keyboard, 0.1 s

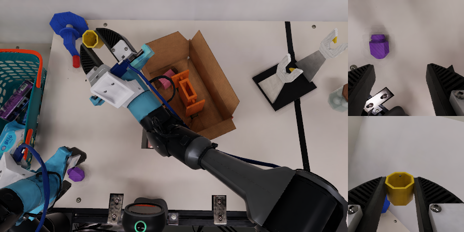R -167 439 285, -62 -11 78, 74 -43 52, 33. L -249 598 33, 12 93 34, 51 -35 78, 66. Camera 700, -1 96 27, 100 1 0

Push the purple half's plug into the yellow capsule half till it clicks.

R> x33 L> f2 s2 k1
